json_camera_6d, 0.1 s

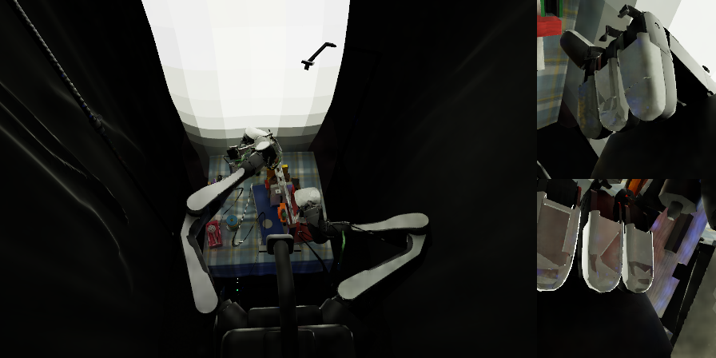R 127 131 1202, -48 41 77, -6 87 -50, 18, tips 41 96 69, 45 57 80, 26 79 3, 39 82 -12, 57 74 -22. L -62 -89 1242, 1 59 80, -17 -79 59, 38, tips 22 -104 81, 24 -45 87, 19 -76 14, 35 -76 4, 52 -75 -7. Camera 1162, 1 -52 -85
{"right": {"position": [0.127, 0.131, 1.202], "rotation": [0.873, 0.290, 0.393, -0.064, 0.866, -0.497], "gripper": 0.018, "thumb": [0.041, 0.096, 0.069], "index": [0.045, 0.057, 0.080], "middle": [0.026, 0.079, 0.003], "ring": [0.039, 0.082, -0.012], "little": [0.057, 0.074, -0.022]}, "left": {"position": [-0.062, -0.089, 1.242], "rotation": [-0.985, 0.142, -0.097, -0.172, -0.792, 0.586], "gripper": 0.038, "thumb": [0.022, -0.104, 0.081], "index": [0.024, -0.045, 0.087], "middle": [0.019, -0.076, 0.014], "ring": [0.035, -0.076, 0.004], "little": [0.052, -0.075, -0.007]}}

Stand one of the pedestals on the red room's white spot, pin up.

{"right": {"position": [0.126, 0.135, 1.208], "rotation": [0.879, 0.286, 0.381, -0.065, 0.865, -0.498], "gripper": 0.000, "thumb": [0.041, 0.096, 0.069], "index": [0.045, 0.057, 0.080], "middle": [0.026, 0.079, 0.003], "ring": [0.039, 0.082, -0.012], "little": [0.057, 0.074, -0.022]}, "left": {"position": [-0.062, -0.089, 1.242], "rotation": [-0.985, 0.141, -0.097, -0.171, -0.792, 0.587], "gripper": 0.044, "thumb": [0.022, -0.104, 0.081], "index": [0.024, -0.045, 0.086], "middle": [0.019, -0.076, 0.014], "ring": [0.035, -0.076, 0.004], "little": [0.052, -0.075, -0.007]}}
